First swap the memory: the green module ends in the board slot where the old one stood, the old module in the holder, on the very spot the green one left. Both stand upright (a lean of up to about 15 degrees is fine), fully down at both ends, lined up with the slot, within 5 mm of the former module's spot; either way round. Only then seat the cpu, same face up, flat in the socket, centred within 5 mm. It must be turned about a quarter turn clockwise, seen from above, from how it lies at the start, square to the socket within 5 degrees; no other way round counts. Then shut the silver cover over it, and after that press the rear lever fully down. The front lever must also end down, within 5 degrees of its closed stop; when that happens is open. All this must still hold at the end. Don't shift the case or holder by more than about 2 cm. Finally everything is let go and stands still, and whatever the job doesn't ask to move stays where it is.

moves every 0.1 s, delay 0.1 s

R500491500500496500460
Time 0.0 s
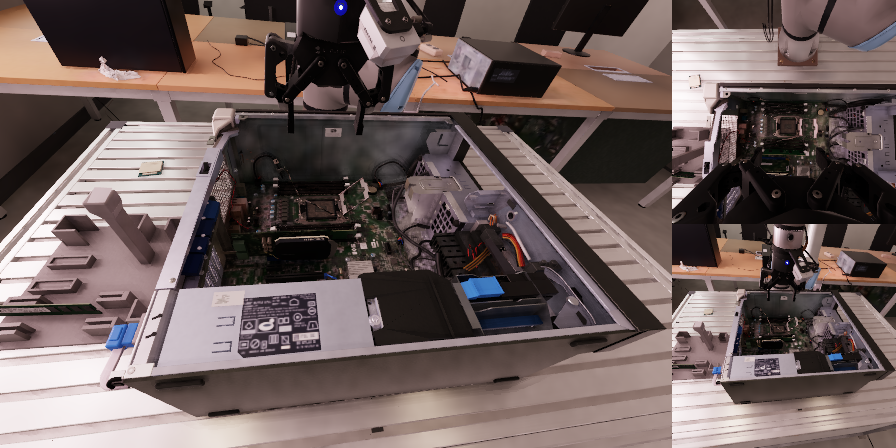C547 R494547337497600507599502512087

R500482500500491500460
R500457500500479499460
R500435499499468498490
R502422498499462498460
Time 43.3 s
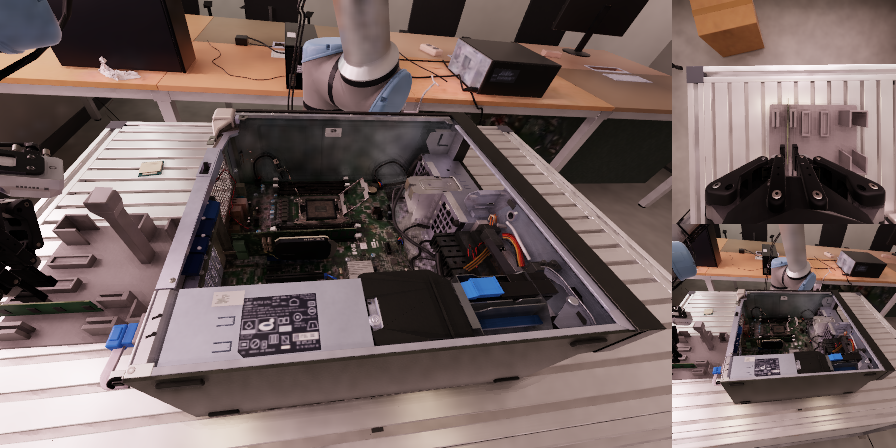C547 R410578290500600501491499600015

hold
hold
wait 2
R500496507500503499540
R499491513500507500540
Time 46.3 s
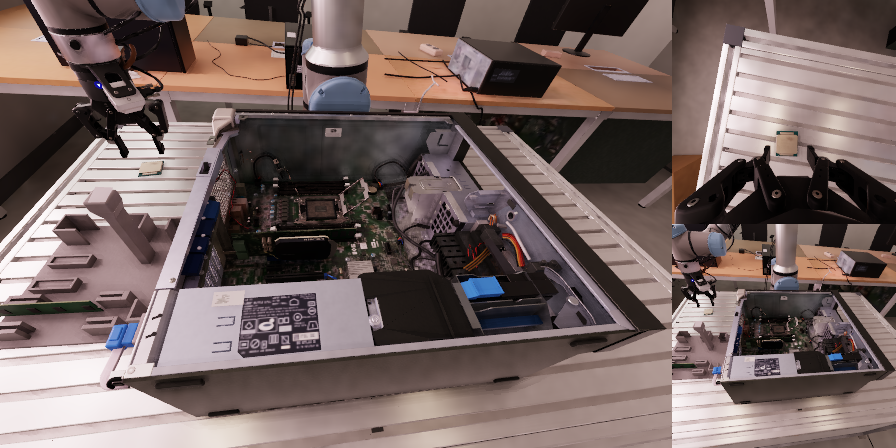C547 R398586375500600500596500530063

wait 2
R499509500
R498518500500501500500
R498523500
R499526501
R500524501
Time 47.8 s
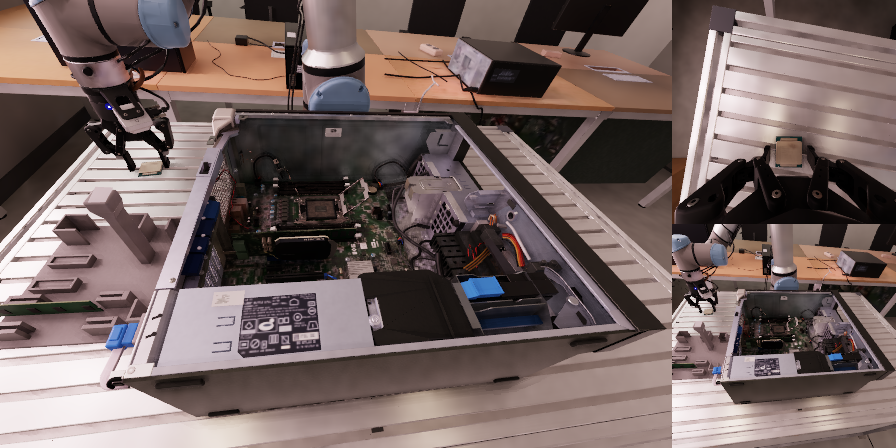C547 R398595375500600500596500529063

hold
R501501500500500500460
R501501500500500500460
R501501500500500500460
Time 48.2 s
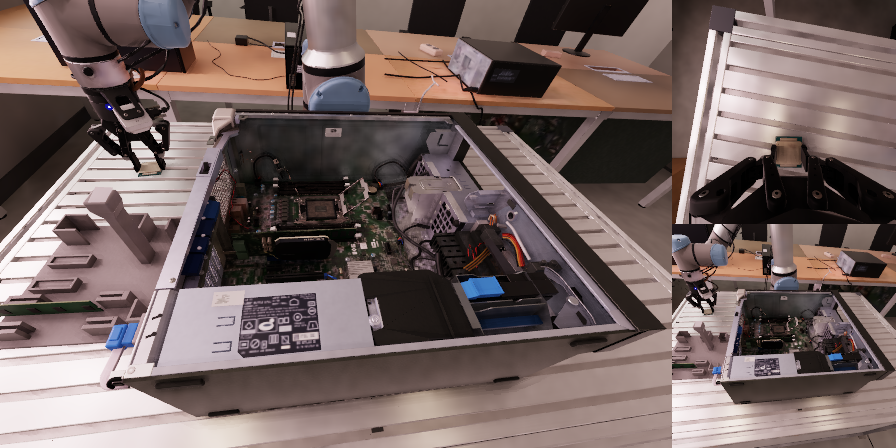C547 R398595375500600500596500529043

R501496500500500500460
R501492500
R501480500
R500469500
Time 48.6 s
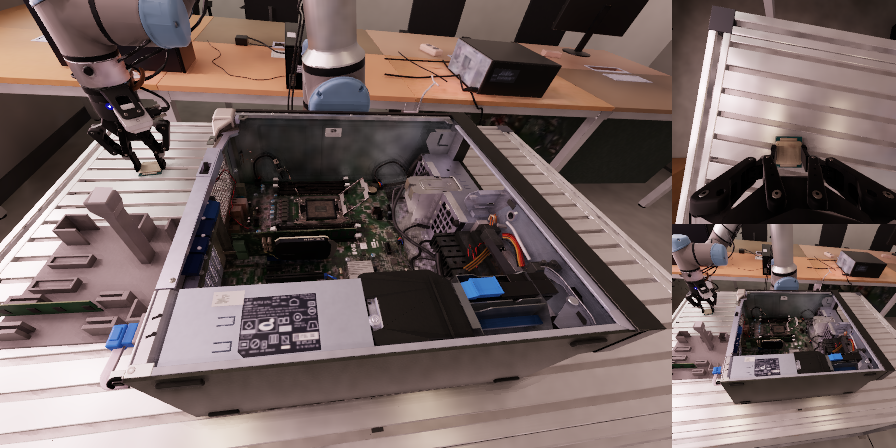C547 R398594375500600500596500529043

R499466500
R499466500
R500473500
R500479500
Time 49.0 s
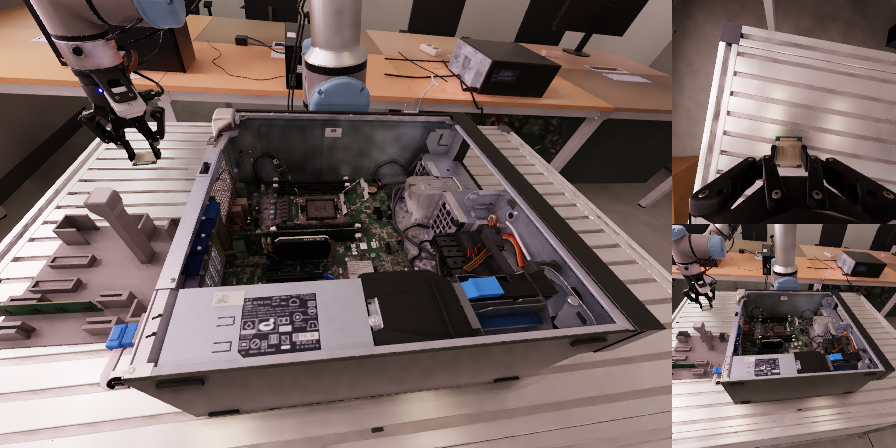C547 R398587375500600500596500529043

R500486500
R500491500
R500495500
R500497500
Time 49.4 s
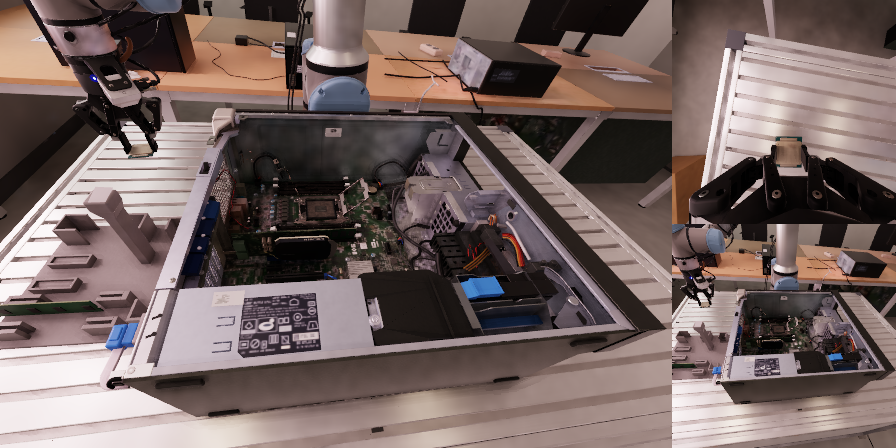C547 R398583375500600500596500529043

hold
hold
hold
hold
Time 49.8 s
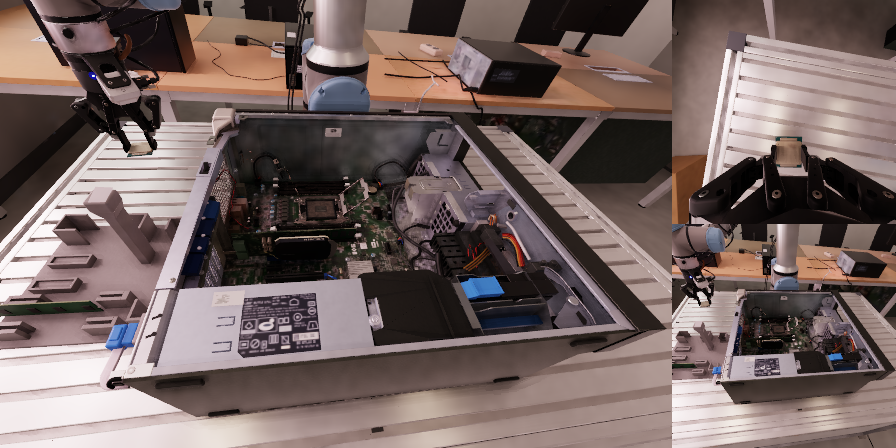C547 R398582375500600500596500529043

hold
R505494498500503500490
R510486496500507500490
R525467492500515500490
R539449487500523500490
R551433483500530500490
R559422481500535500490
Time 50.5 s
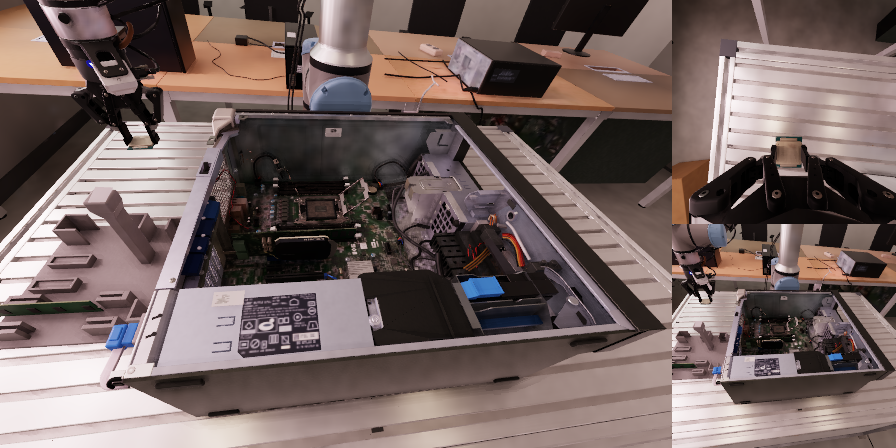C547 R404574373500600500599500515043

R568419478500538500490
R575419476500539500490
R584429474500540500490
R591438472500540500490
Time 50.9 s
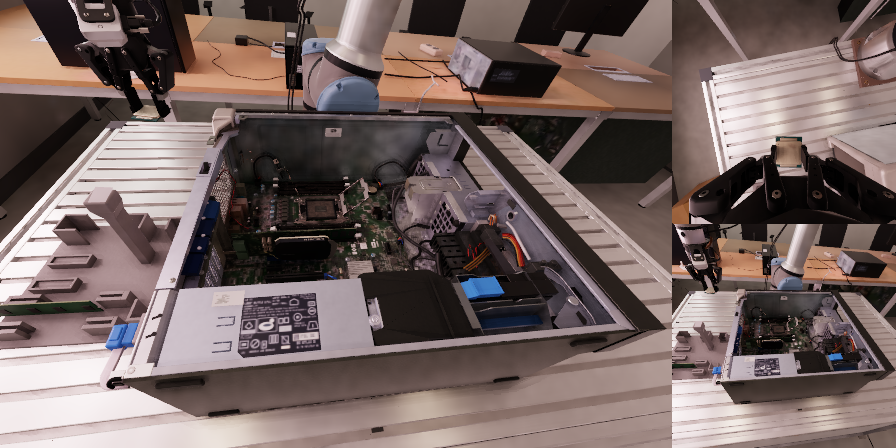C547 R420554367500600500599500484043

R599455470500541500490
R604468468500541500490
R607486467500541500490
R608499467500541500490
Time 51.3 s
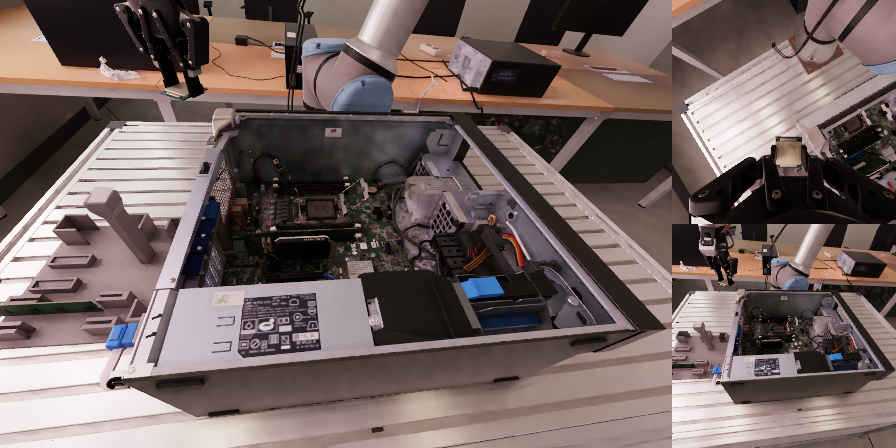C547 R444544359499600500587501451043

R608514468500541500490
R608524468500541500490
R602539470500540499490
R597551472500540500490
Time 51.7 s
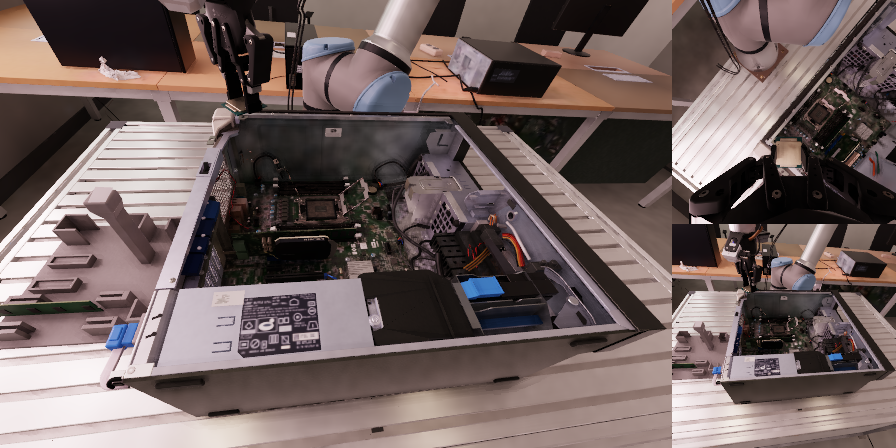C547 R469547351499600500566500425043

R583568477500540499490
R571581481500540500490
R552583487500536500490
R537580492500532500490
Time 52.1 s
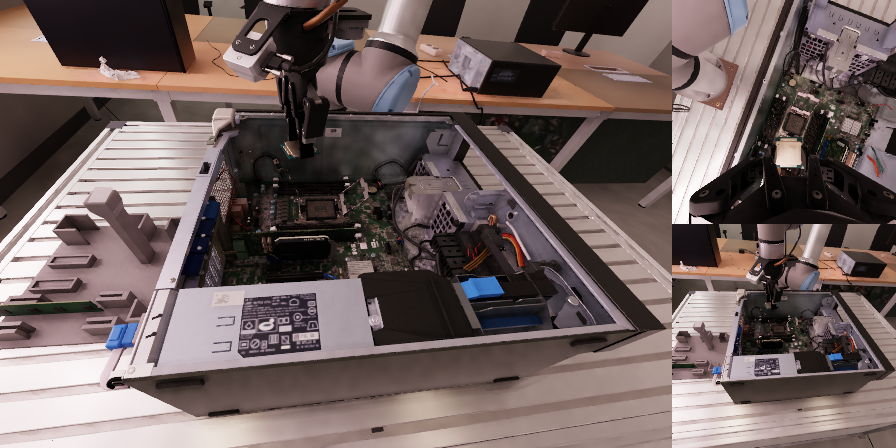C547 R486561345500600500541500409043

R523566496500525500490
R514553499500520499490
R508538500500514499490
R505527501500510499490
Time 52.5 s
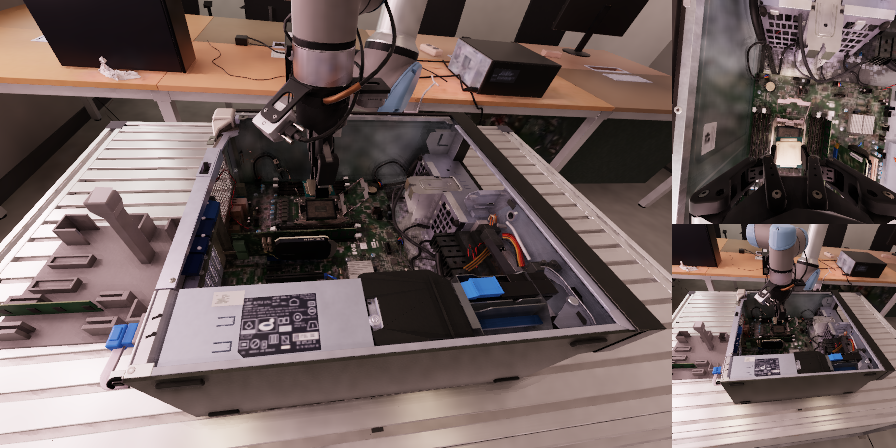C547 R493579344500600500518500402043

R503517501501506500490
R502511501501503500490
R501506501
R501504501
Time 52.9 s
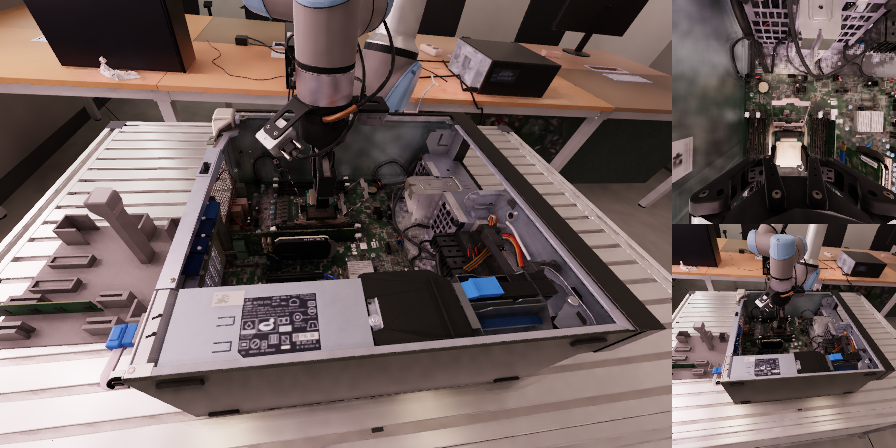C547 R494582344500600500513500401043

R501502501
R501501501
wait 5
R501505501
R501510500
R501512500
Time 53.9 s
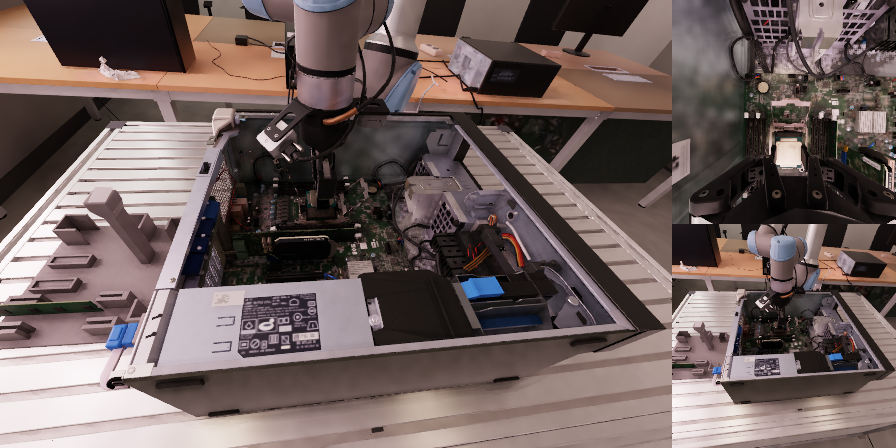C547 R494583344500600501513501401043

R500512499
R500511499
R500510499
R500509500
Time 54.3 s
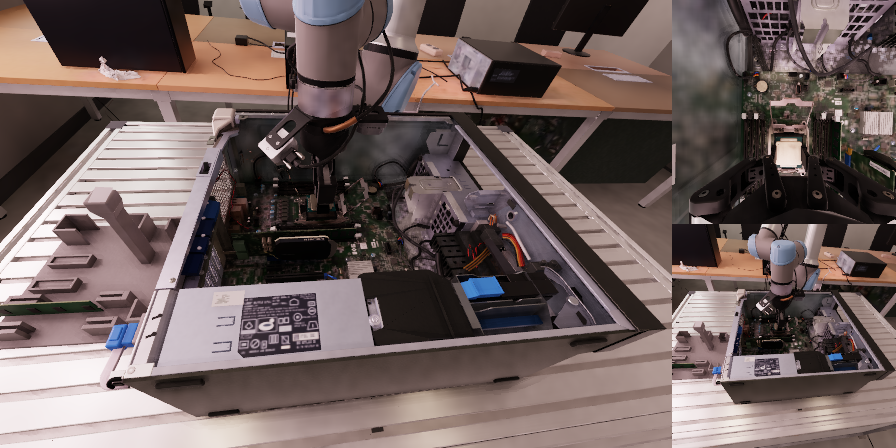C547 R494586344500600501513501401043

R500509500
R500507500
R500505500
R500503500
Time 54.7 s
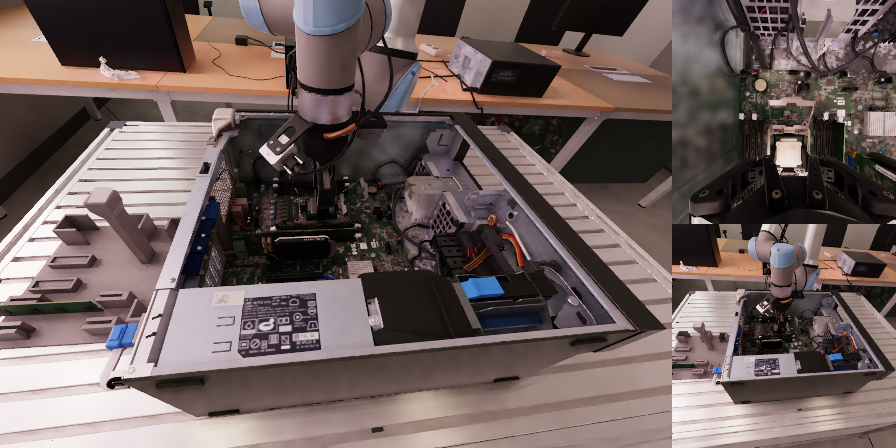C547 R494588344500600501513501401043

hold
hold
hold
R500499500500501500514
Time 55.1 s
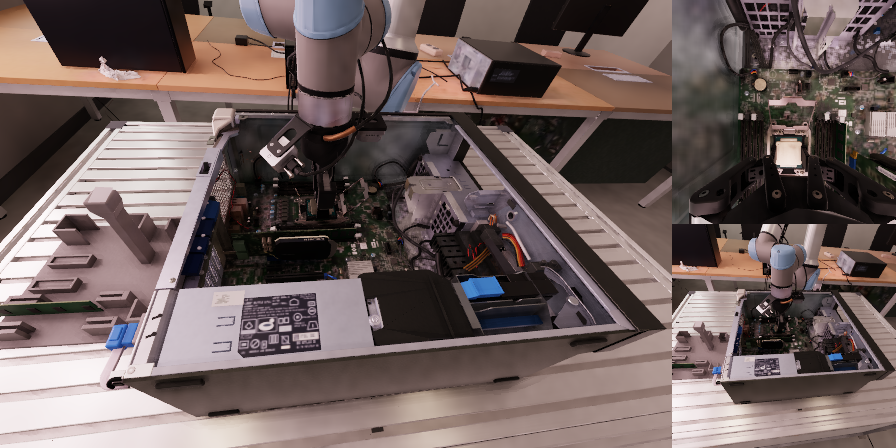C547 R494589344500600501513501401043

R500499500500501500507
R500499500500501500507
R500498500500500500507
R500493500500500500505
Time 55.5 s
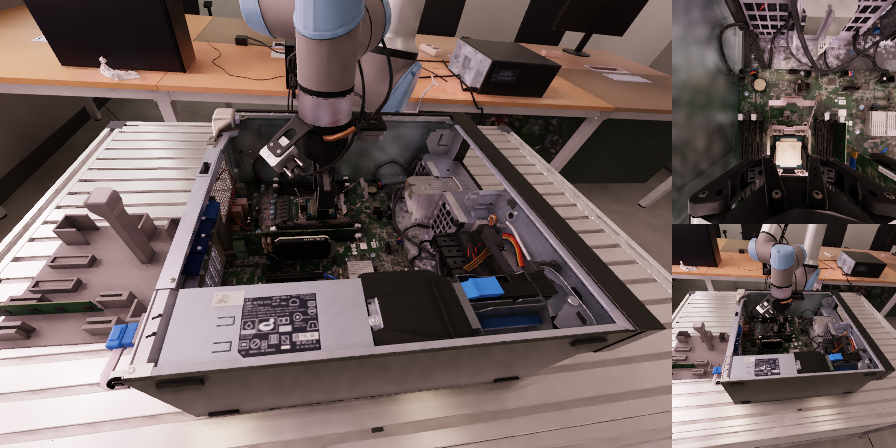C547 R494589344500600501512501401052

R500488500
R499479499
R499471499
R499468499
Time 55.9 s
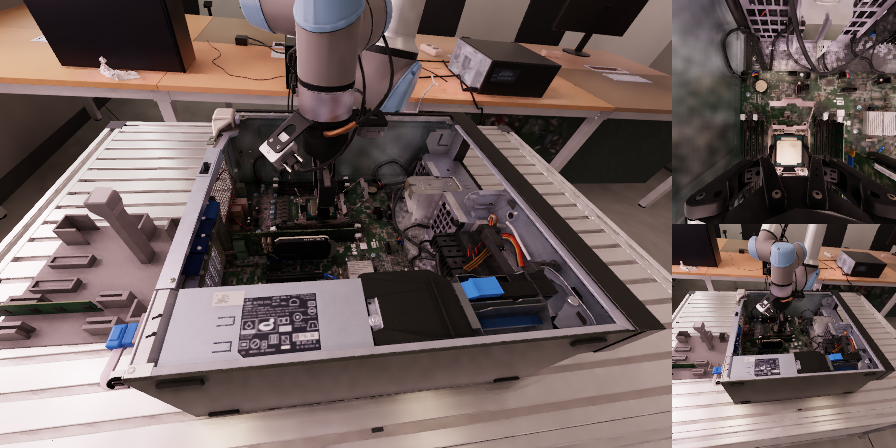C547 R494586344500600501512501401049

R499468499
R499473499
R499479499
R500485500
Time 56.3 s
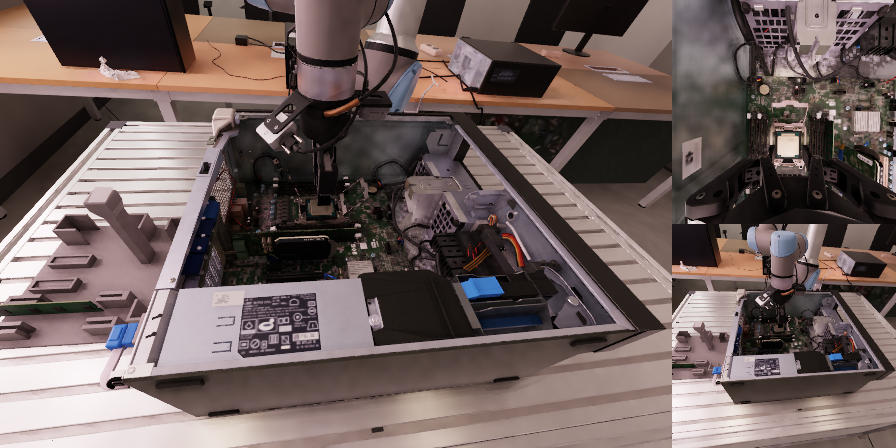C547 R494579344500600501512501401049

R500491500
R500494500
R499497499
R499498499
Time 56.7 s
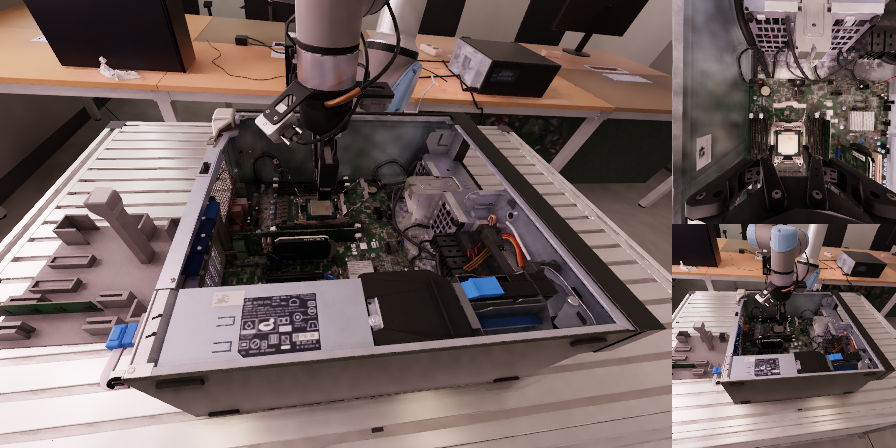C547 R494577344500600501512501401049

R499498499
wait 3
R500496500499495500476
R500493500499490500476
R501486500499476500476
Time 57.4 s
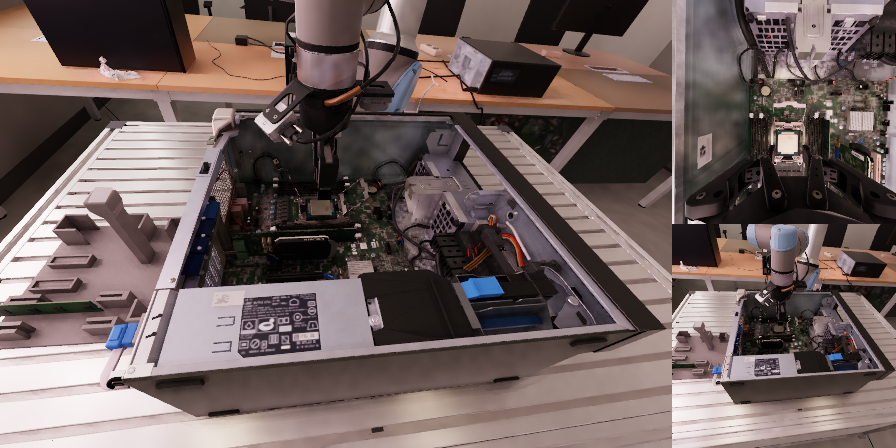C547 R494576344500600500514500401049

R503480500500465500490
R507478500500458500487
R512477501500454500500
R519482502500449500500
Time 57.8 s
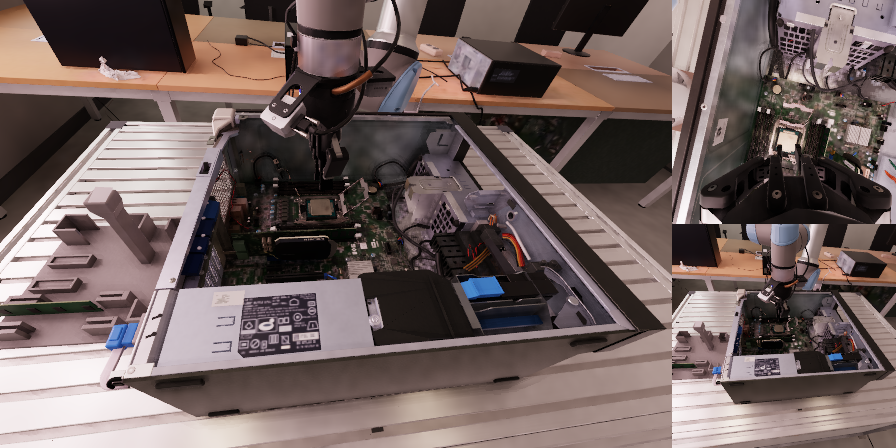C547 R495572344500600500542500409025

R524487503500446500500
R530493504500441500500
R533497504500438500500
R536500504500435500500
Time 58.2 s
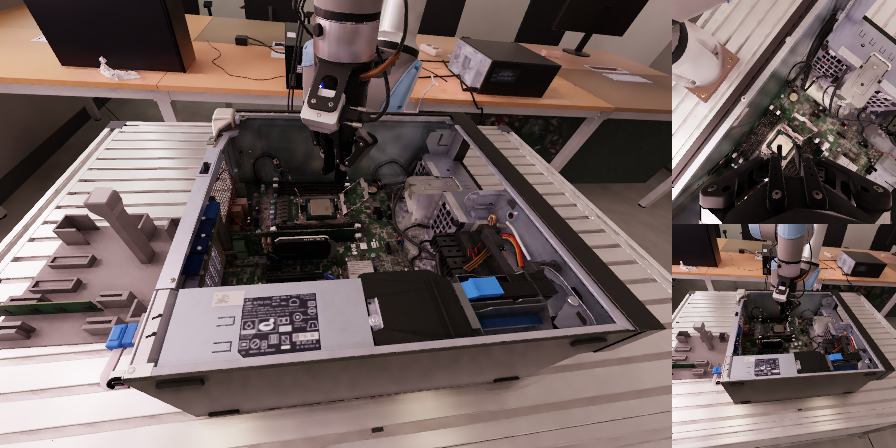C547 R501569345500600500578500437025

R537502504500434500500
R534504504500438500500
R531506503500443500500
R525511503500457500500
